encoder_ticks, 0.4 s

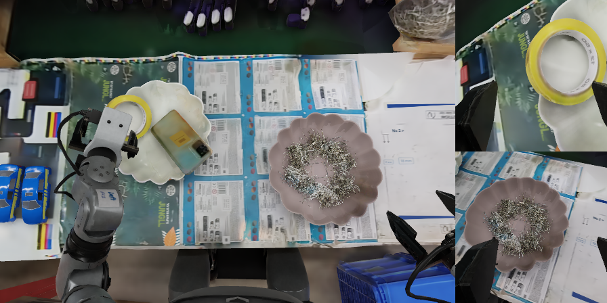R joints 21 -39 -71 -47 29 74 72, 169 -276 204, 74 33 -58, 38 -92 -5, 80. L joints -21 40 -4 -33 6 84 -16, 326 255 98, 74 19 -64, -20 -85 -48, 80. Camera 152 0 697, 20 3 -98, 1 -100 -3
2290,1609,1244,1508,2375,2890,2866,80,1805,2507,2007,1677,2117,3001,1866,80

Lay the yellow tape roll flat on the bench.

2290,1609,1244,1508,2375,2890,2866,80,1802,2506,2008,1671,2121,2999,1869,80
